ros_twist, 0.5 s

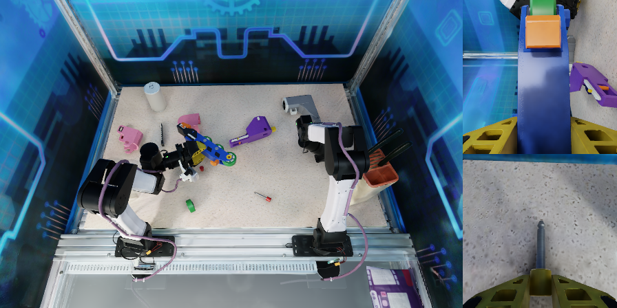R 362 -407 18, 6 -75 -66, -100 -9 1, 14. L 300 103 160, 36 -93 -3, -4 2 -100, 33. Camera -164 -8 951, 49 1 -87, 0 -100 -2

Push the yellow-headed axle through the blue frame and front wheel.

right_twist: {linear: {x: -0.001, y: -0.001, z: 0.001}, angular: {x: -0.01, y: 0.01, z: 0.00}}
right_gripper: {position: 0.000}
left_twist: {linear: {x: 0.000, y: 0.000, z: 0.000}, angular: {x: 0.00, y: 0.00, z: 0.00}}
left_gripper: {position: 0.019}
